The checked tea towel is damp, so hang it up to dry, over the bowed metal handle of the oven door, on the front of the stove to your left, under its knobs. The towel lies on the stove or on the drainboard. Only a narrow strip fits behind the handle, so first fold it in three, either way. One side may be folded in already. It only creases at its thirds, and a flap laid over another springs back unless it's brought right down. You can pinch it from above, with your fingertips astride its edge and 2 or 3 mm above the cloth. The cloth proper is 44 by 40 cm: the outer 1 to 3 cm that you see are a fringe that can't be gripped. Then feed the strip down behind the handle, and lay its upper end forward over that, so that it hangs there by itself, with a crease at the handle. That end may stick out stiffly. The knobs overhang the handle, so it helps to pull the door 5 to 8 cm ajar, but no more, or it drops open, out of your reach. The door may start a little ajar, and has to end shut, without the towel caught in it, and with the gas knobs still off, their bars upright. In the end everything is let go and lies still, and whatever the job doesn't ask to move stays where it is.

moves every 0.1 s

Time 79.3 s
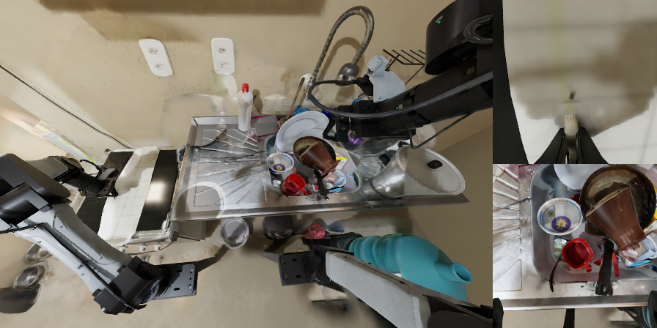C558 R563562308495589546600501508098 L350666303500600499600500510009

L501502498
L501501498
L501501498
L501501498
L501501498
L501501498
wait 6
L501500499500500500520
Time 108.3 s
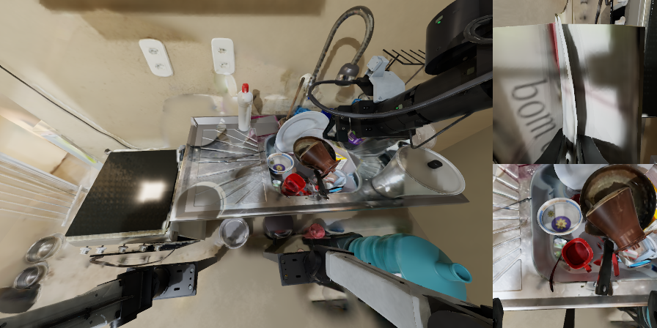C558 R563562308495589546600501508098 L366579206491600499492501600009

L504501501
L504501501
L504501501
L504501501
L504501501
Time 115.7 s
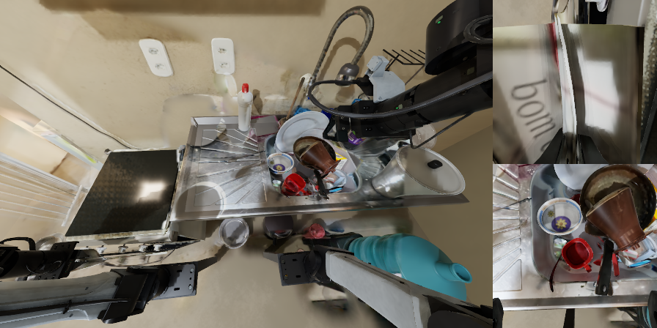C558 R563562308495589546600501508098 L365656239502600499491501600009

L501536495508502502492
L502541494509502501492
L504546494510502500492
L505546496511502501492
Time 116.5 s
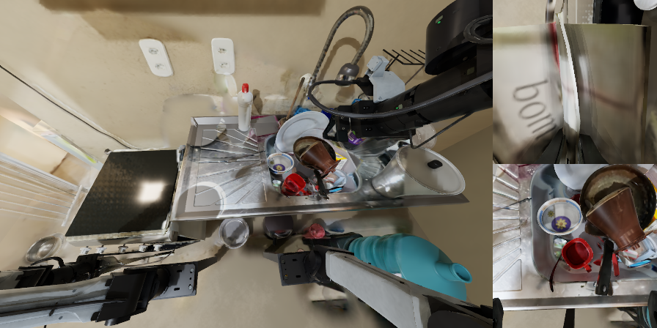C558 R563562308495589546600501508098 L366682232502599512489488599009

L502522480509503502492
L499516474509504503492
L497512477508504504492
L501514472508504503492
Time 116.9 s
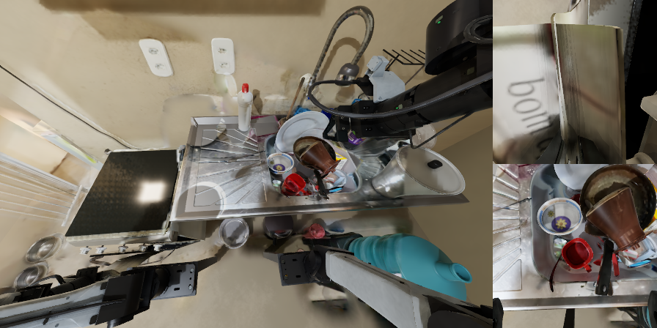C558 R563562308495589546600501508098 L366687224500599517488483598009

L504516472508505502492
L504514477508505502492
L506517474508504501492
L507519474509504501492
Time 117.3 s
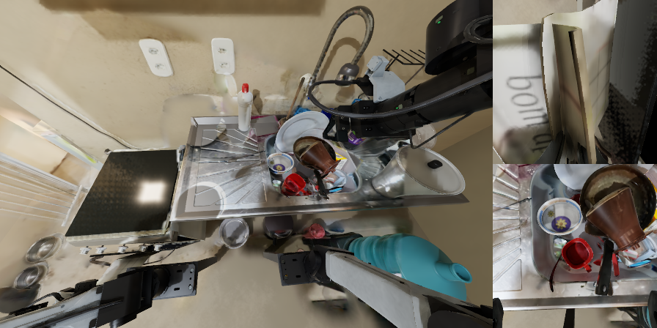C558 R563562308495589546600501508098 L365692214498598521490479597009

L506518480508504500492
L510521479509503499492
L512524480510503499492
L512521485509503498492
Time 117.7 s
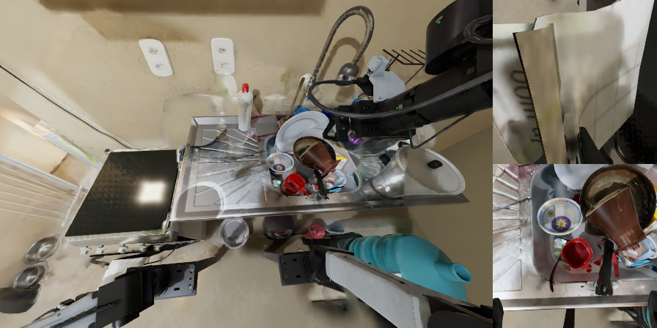C558 R563562308495589546600501508098 L365700205497597526492474596009

L513525485510502498492
L512527485510502498492
L511523489508502499492
L512524492508501499492
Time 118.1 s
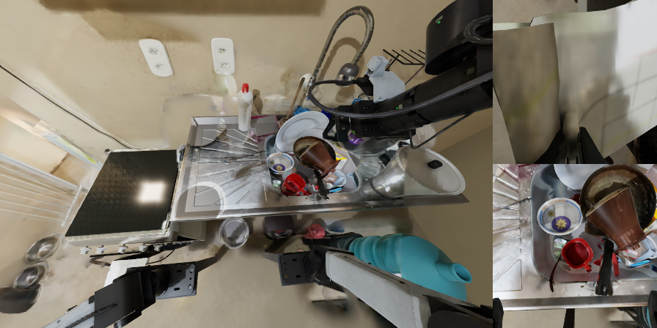C558 R563562308495589546600501508098 L366709200497595531492469595009

L511522494507501499492
L509522495507501499492
L510520498507501499492
L510517500506501499492
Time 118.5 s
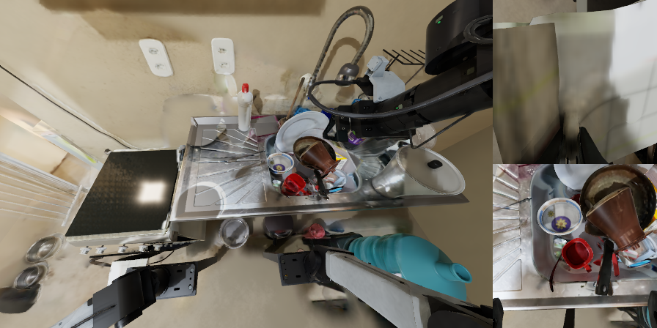C558 R563562308495589546600501508098 L366715199497594534493466594009

L510515501506501499492
L511514502506500499492
L511512502506500499492
L511508502505500499492
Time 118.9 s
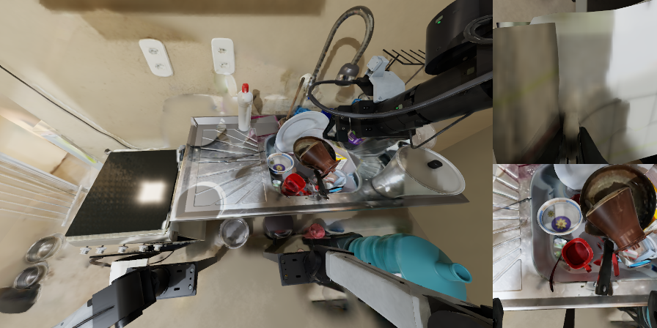C558 R563562308495589546600501508098 L366720198497593536493464593009

L511508503505500499492
L511508503505500499492
L511510503505501499492
L511509503505500499492
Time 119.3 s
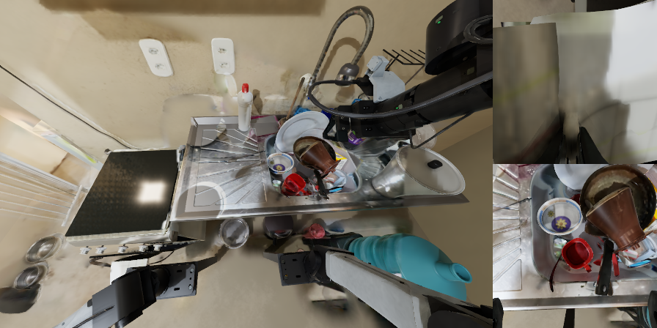C558 R563562308495589546600501508098 L366723199497593537493463593009

L511506503505500499492
L511503503505500498492
L511502502505500498492
L511502502504500498492
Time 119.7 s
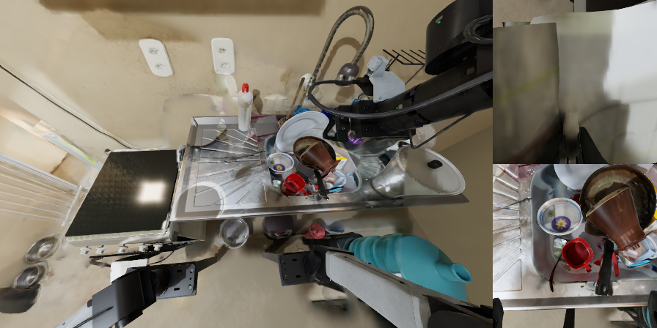C558 R563562308495589546600501508098 L365724199497593538493462592009

L511502503504500499492
L511502503504500499492
L511502503504500498492
L510501503503501498492
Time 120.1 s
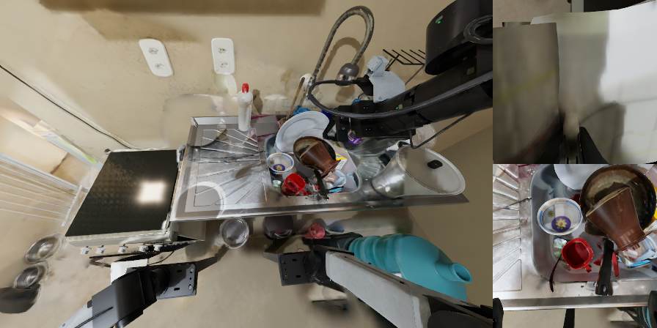C558 R563562308495589546600501508098 L366724198496592540492460591009

L508501503
L506500504
L505500504
L505500504
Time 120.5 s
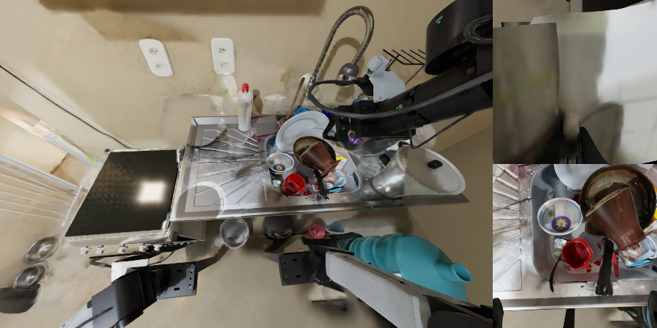C558 R563562308495589546600501508098 L367724198496591541492459591009

L505500503
L505500503
L504500503
L504501503
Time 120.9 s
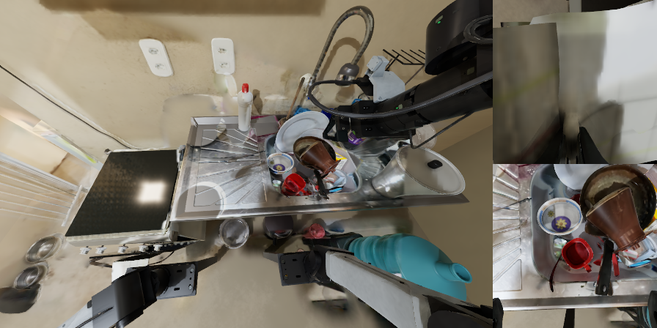C558 R563562308495589546600501508098 L367724199497591541493459591009

L503501502
L503501502
L503501502
L502501501
L502500501
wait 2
L501500500
L501501499
L501501497
L501501496
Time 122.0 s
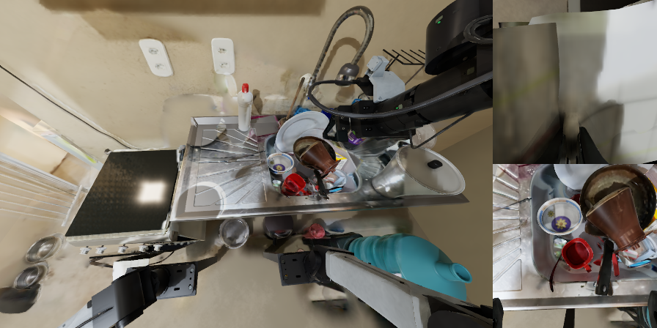C558 R563562308495589546600501508098 L368724199498591542493458591009

L500501496
L499501494
L498500494
L497500493
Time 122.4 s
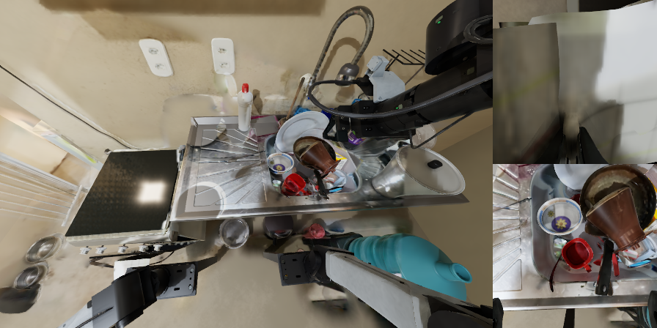C558 R563562308495589546600501508098 L369724200499591542493458590009

L496499493
L496499493
L496500494
L496500494
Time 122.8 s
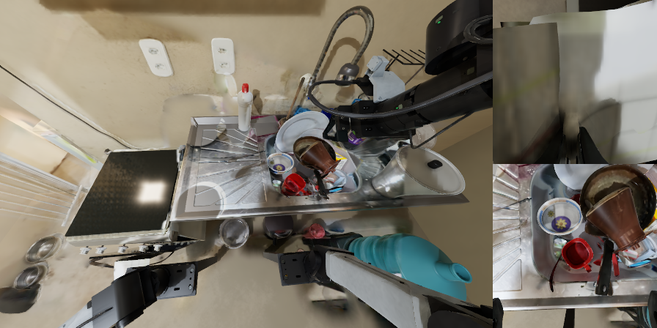C558 R563562308495589546600501508098 L369724199499591542493458590009

L496500495
L496500496
L496500497
L496500497
L496500497
L496500497
L496500497
L496500498
L496500498
L496500498
L496500498
L496500498
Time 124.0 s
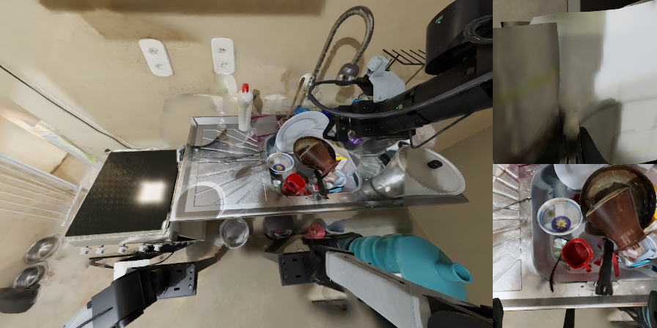C558 R563562308495589546600501508098 L369724198499591542493458590009

L497500499
L497500499
L498500499
L498500499
L498500499
L498500499
L498500499
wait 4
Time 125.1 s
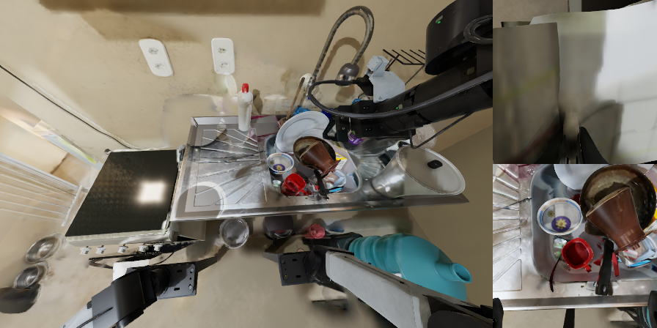C558 R563562308495589546600501508098 L368724198498591541493459591009

hold
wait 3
L501500501500500500522
L501499500500500500522
L501499501500500500517
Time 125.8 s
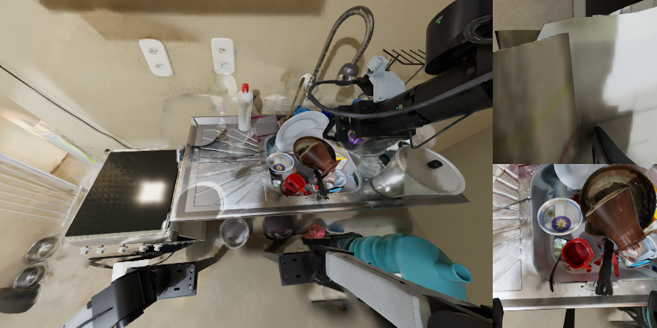C558 R563562308495589546600501508098 L368725197498592539494461592029

L502498504
L502498505
L502498505
L502493504504499499500
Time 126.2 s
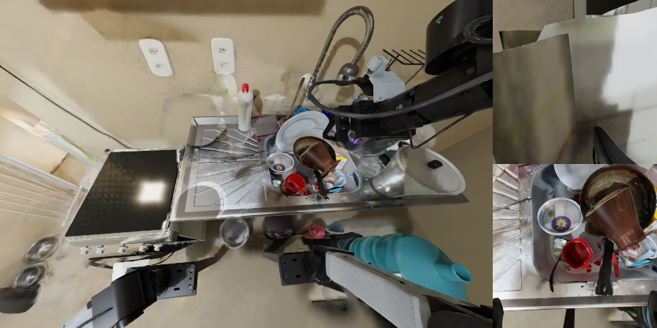C558 R563562308495589546600501508098 L368725197498592539494461592029

L502487503505499500500
L501474501509499500500
L500461499512500500500
L489448497513500503500
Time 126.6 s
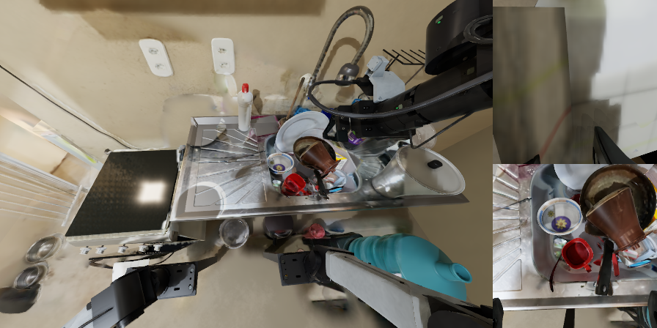C558 R563562308495589546600501508098 L370722197498590544491456589029

L480441496513500506500
L468449501514499508500
L462460507515498508500
L466472510514498507500
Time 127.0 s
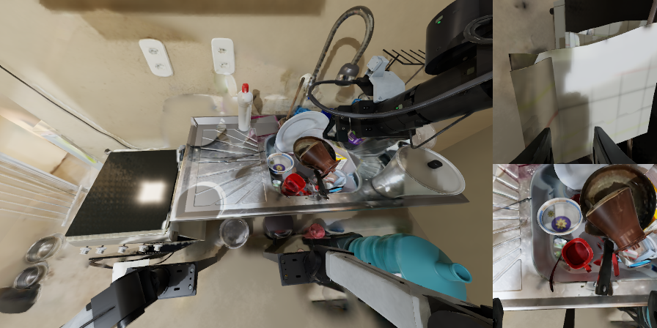C558 R563562308495589546600501508098 L361710193489586550492449586029

L463481514514497506500
L463489519515496505500
L459496524516496504500
L476501527515497501500
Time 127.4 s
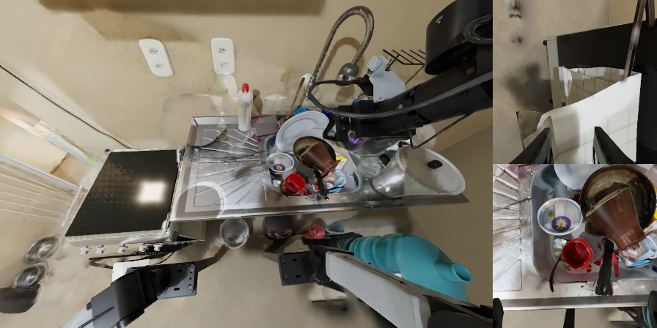C558 R563562308495589546600501508098 L345707191478581554496444583029

L483508535514498498470
L484512538513497497470
L477516538511497498488
L476519543509498499500
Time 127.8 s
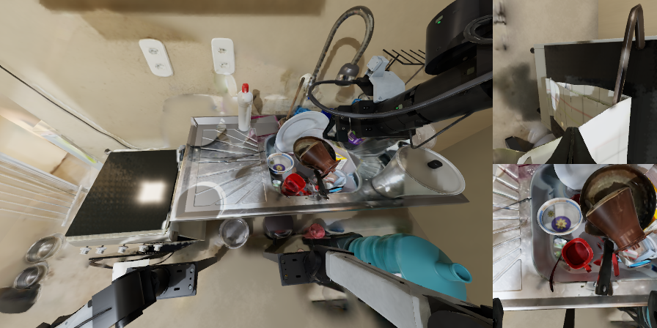C558 R563562308495589546600501508098 L339711199477578559495439579000

L478521544508498500500
L478524543506497501500
L482518531505497501500
L483518529504498502500
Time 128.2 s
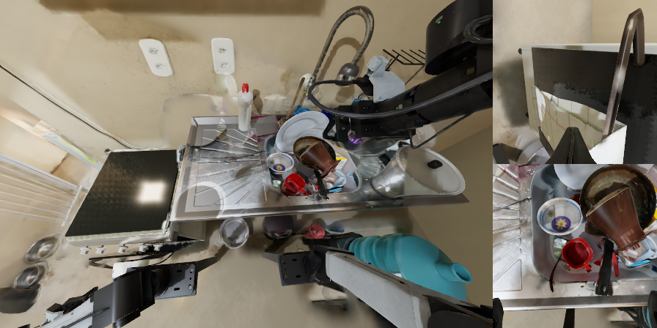C558 R563562308495589546600501508098 L335718209479576561493436577000

L483517527504498503500
L483518527503499504500
L487517527503499503500
L491515526503500502500
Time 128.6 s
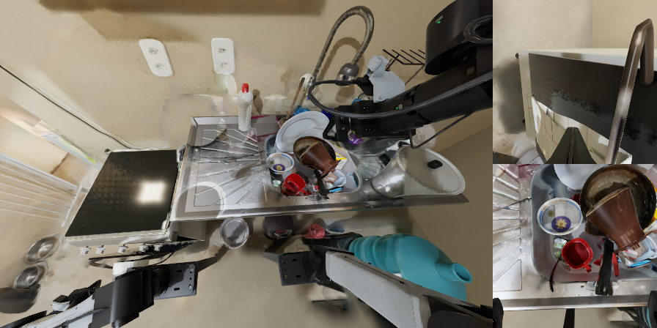C558 R563562308495589546600501508098 L331723215477576561491436577000

L492512522503500502500
L492510518503500503500
L493508516503500503500
L494508516503500503500
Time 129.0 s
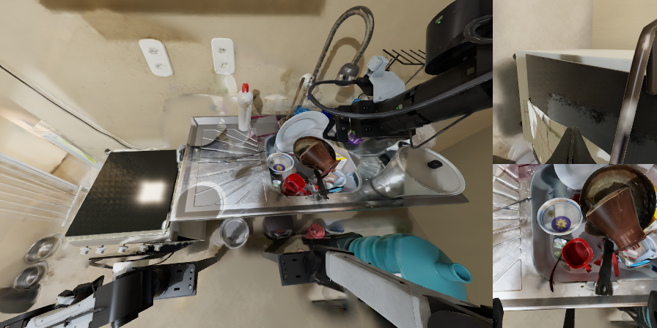C558 R563562308495589546600501508098 L330726218477576560491436577000

L495507516503501503500
L495507516503501503500
L495507516503501503500
L495505515503501503500
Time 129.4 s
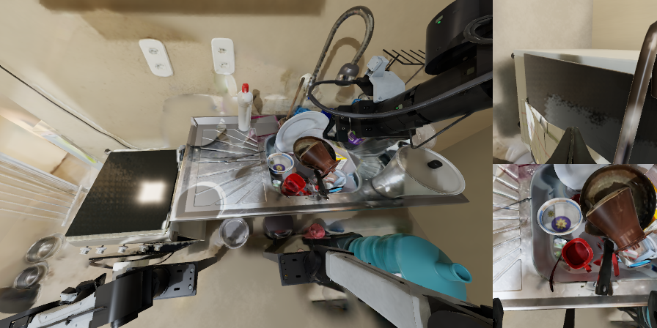C558 R563562308495589546600501508098 L330728220477576561490436576000

L496504513503501503500
L496502512503501503500
L497502511503501503500
L498502511503502503500
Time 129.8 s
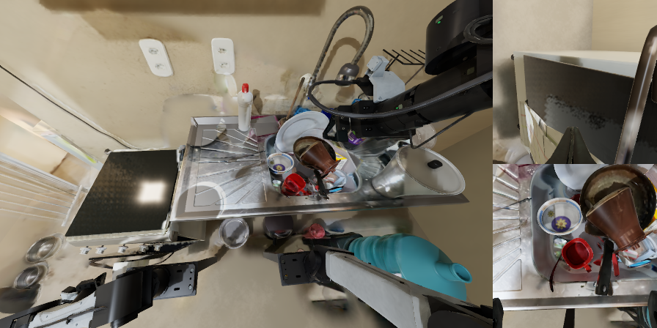C558 R563562308495589546600501508098 L329728221476576560490436576000

L499502511503502502500
L499502511503502502500
L499502510503502502500
L498501506
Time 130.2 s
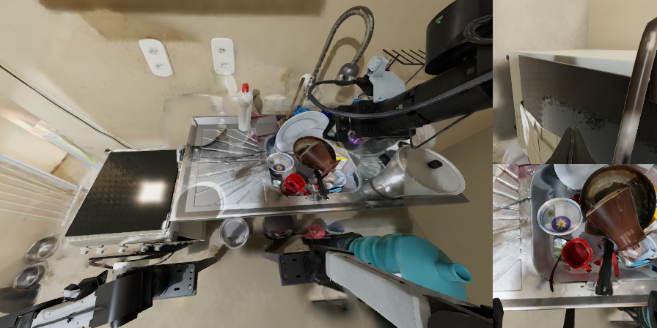C558 R563562308495589546600501508098 L330729223476575562492435575000

L498499502
L498498499
L498498498
L499499498
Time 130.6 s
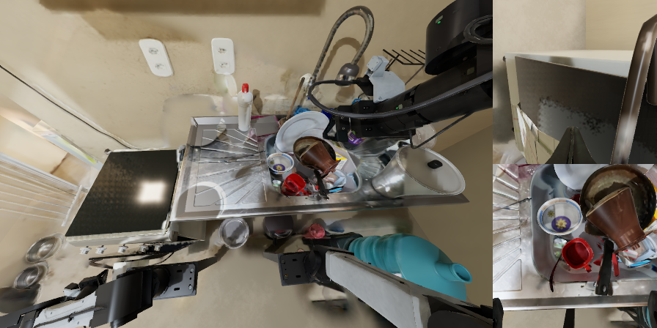C558 R563562308495589546600501508098 L329729224476574563492434574000

L499499498
L499499498
L499499498
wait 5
L499500503
L499500506
L499501507
L500501509
L502502512
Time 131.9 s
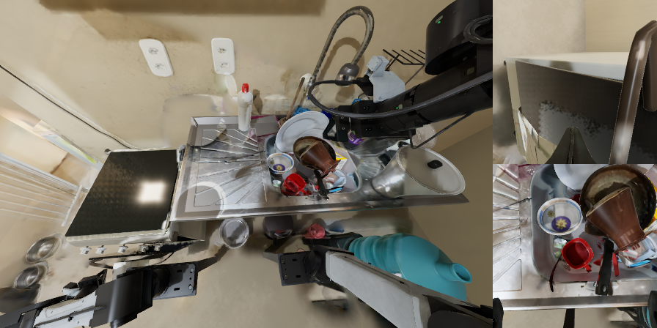C558 R563562308495589546600501508098 L328729225475574563495434575000

L503502512
L503500511500498497500
L500497510
L498495508
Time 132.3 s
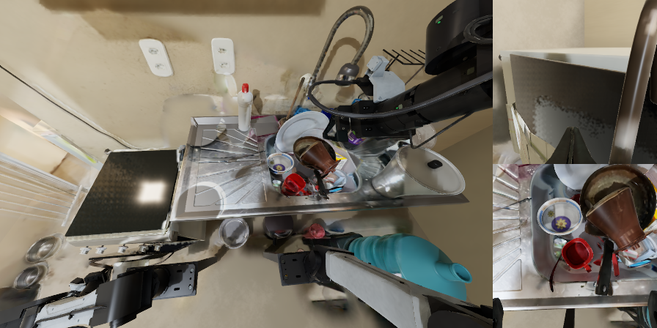C558 R563562308495589546600501508098 L331731228477574564493434574000

L491490507
L488486508
L488485509
L487483511
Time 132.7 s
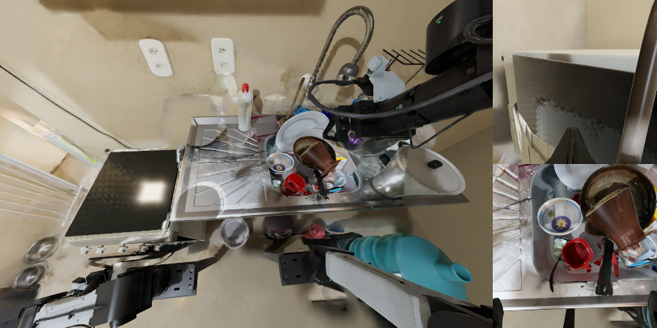C558 R563562308495589546600501508098 L331732228475575562492435575000

L486481514
L487481516
L486479519
L486478521503501501500
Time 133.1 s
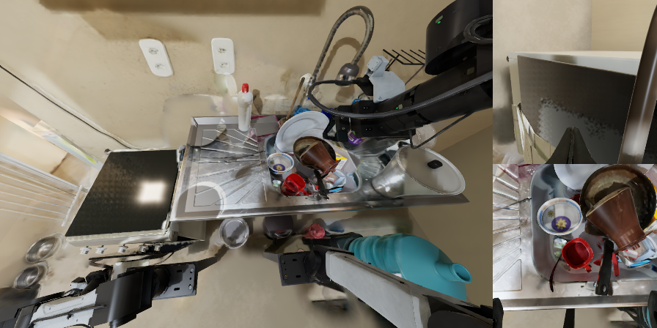C558 R563562308495589546600501508098 L331732228475576559491437577000

L486478523504502501500
L486477526504502501500
L486476529505502501500
L487475530505502500500
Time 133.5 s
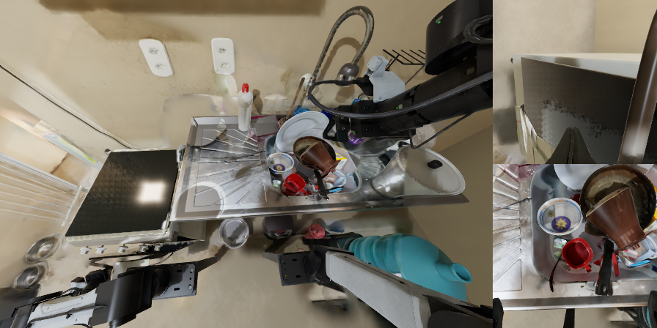C558 R563562308495589546600501508098 L330732228474578557491439579000

L487474532506502500500
L487473534507503500500
L487473534508503501500
L487473535508503501500
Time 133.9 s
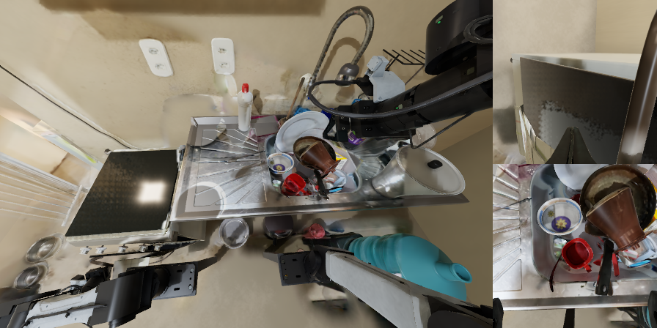C558 R563562308495589546600501508098 L330731230474578557490440579000

L487473535508503500500
L487473534508503500500
L487472535507503500500
L487472535507503501500
